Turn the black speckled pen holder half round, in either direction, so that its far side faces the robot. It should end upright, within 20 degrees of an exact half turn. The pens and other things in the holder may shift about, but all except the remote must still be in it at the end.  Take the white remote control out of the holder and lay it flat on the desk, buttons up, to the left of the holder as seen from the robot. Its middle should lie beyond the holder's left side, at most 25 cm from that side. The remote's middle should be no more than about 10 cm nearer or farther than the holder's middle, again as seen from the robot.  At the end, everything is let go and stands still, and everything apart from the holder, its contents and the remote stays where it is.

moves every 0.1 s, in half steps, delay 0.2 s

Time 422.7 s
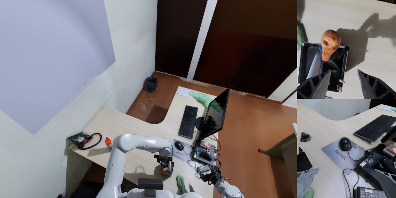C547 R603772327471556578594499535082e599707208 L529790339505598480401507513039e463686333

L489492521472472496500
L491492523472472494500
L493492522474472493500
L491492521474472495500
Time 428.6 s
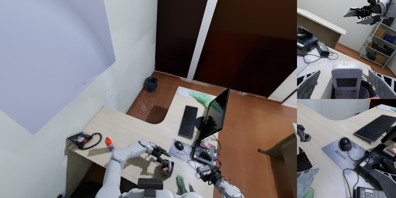C547 R603772327471556578594499535082e599707208 L546793344590514459468456416072e448736325

L500500498500500500460
L500500500500500500460
L500500500500500500460
L500500502500500500460
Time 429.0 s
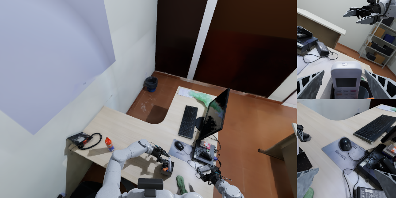C547 R603772327471556578594499535082e599707208 L546793343590513458467456416041e448736325

L500500502500500500461
L500500502500500500461
hold
L497472514
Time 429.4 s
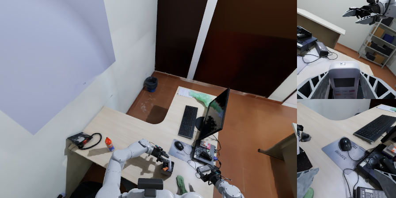C547 R603772327471556578594499535082e599707208 L546793343590514458467456416040e448736325

L496444528
L496422538
L496420538
L498410530
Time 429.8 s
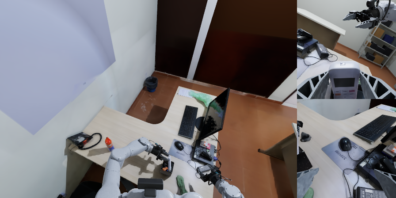C547 R603772327471556578594499535082e599707208 L545787346590514458468455417040e446732326

L497400524
L493390516500498502490e446454507
L487388513498496506490e436452502
L472426506493490514490
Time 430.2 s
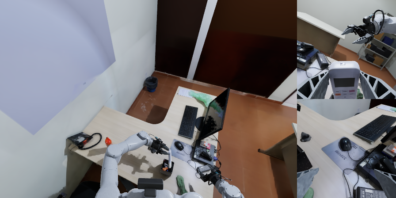C547 R603772327471556578594499535082e599707208 L544771352590515458469454417040e440724329

L464470502489486525490
L456496495488484531490
L458496496488484529490
L458496494486486529490
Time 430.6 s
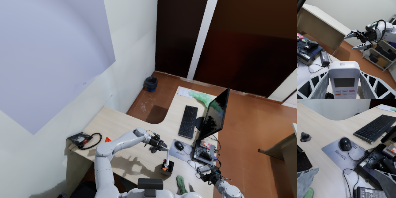C547 R603772327471556578594499535082e599707208 L538761353590528467487444418040e426715328

L460498496486486529490
L460496496488484529490
L458498496488484531490e463480480
L460498496488484531490e469482482
